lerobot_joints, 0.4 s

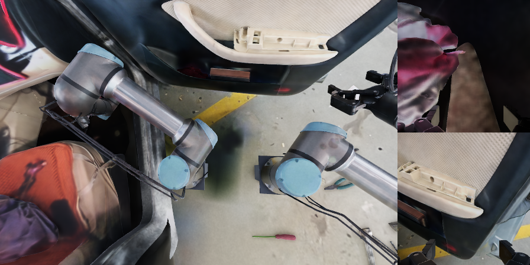R joints -35 4 -135 -95 62 -158, 251 -294 755, 73 22 -64, 33 -94 5, 87. L joints -34 -152 -89 16 95 -176, 548 824 324, 32 63 -71, 83 -55 -11, 88. Camera 24 6 1220, 20 18 -96, 3 -98 -18
{"right_j1.pos": -35.5, "right_j2.pos": 3.6, "right_j3.pos": -134.8, "right_j4.pos": -95.3, "right_j5.pos": 62.1, "right_j6.pos": -157.6, "right_grip.pos": 100, "left_j1.pos": -33.6, "left_j2.pos": -152.4, "left_j3.pos": -89.2, "left_j4.pos": 15.9, "left_j5.pos": 94.7, "left_j6.pos": -175.8, "left_grip.pos": 100}

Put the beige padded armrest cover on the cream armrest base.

{"right_j1.pos": -35.5, "right_j2.pos": 3.6, "right_j3.pos": -134.8, "right_j4.pos": -95.3, "right_j5.pos": 62.1, "right_j6.pos": -157.6, "right_grip.pos": 100, "left_j1.pos": -33.6, "left_j2.pos": -153.6, "left_j3.pos": -87.6, "left_j4.pos": 15.4, "left_j5.pos": 94.7, "left_j6.pos": -175.7, "left_grip.pos": 100}
